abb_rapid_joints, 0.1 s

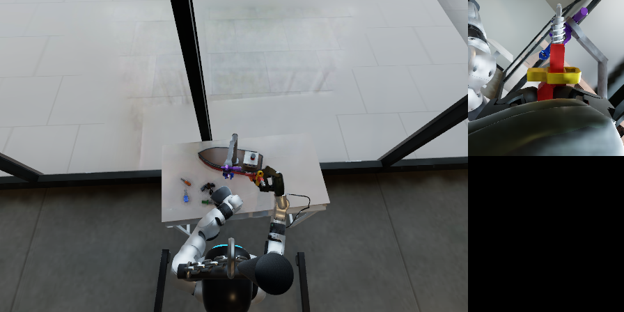R joints -23 -9 -17 14 8 -27 23, 333 -108 243, 8 97 25, 70 -23 68, 16, tips -28 74 131, -23 91 128, -57 44 58. L joints -63 -8 -52 54 -37 82 53, 297 3 18, -3 -28 -96, 87 46 -16, 24, tips 23 62 121, 23 90 125, 50 34 46. Camera 26 -8 1100, 42 -2 -91, -2 -100 1
T_ROB_R: MoveAbsJ [-22.7,-8.7,-16.6,14.0,8.0,-26.6,22.6], vmax, fine, tool0;
T_ROB_R: g_MoveTo 16.3;
T_ROB_R: Set_thumb [-28.3,73.6,130.5];
T_ROB_R: Set_index [-23.1,91.2,127.8];
T_ROB_R: Set_middle [-57.2,43.9,57.7];
T_ROB_L: MoveAbsJ [-62.9,-8.0,-51.5,54.0,-37.1,82.2,53.1], vmax, fine, tool0;
T_ROB_L: g_MoveTo 24.4;
T_ROB_L: Set_thumb [22.8,61.9,121.2];
T_ROB_L: Set_index [22.8,89.9,125.3];
T_ROB_L: Set_middle [49.7,34.2,46.3];

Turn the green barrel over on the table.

T_ROB_R: g_MoveTo 0.0;
T_ROB_R: Set_thumb [-28.3,74.0,130.3];
T_ROB_R: Set_index [-23.2,91.5,127.9];
T_ROB_L: MoveAbsJ [-62.9,-8.2,-52.1,53.6,-36.6,81.6,53.1], vmax, fine, tool0;
T_ROB_L: g_MoveTo 0.0;
T_ROB_L: Set_thumb [22.7,61.9,121.2];
